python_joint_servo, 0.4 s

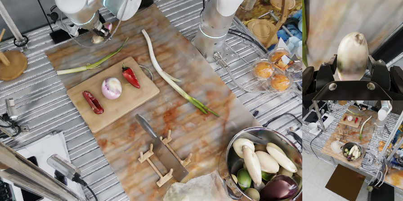R joints -8 -26 -3 127 -35 46 -14, 417 -281 54, -25 -38 -89, 55 -81 19, 58. Camera 623 546 990, -24 -39 -89, -88 48 2
arm.servo_j([-0.145, -0.446, -0.051, 2.220, -0.614, 0.807, -0.236])
arm.gripper.move(0.058)

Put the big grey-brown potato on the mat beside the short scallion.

arm.servo_j([-0.145, -0.461, -0.056, 2.222, -0.620, 0.817, -0.228])
arm.gripper.move(0.019)
